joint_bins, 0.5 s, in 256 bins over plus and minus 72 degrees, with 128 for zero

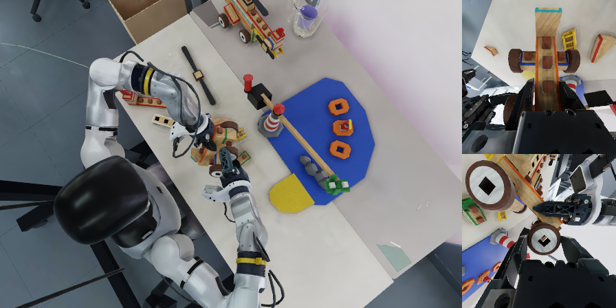R joints -110 -93 108 -33 -17 -21 -2, 249 -33 218, 37 83 -42, -15 50 86, 51. L joints -111 64 -90 -10 29 -56 -24, 242 30 170, 11 -48 -87, 59 73 -34, 31. Camera 177 -135 900, 11 15 -98, 78 -63 0

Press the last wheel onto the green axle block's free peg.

129 134 128 125 128 138 130 55 128 128 128 128 128 128 128 0
